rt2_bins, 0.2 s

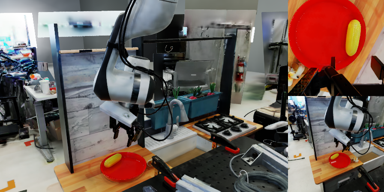R 599 123 112, 23 11 -97, 86 44 26, 62. Camera -82 456 517, 81 -52 -28, -54 -84 0

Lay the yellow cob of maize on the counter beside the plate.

0 128 137 124 131 129 123 74
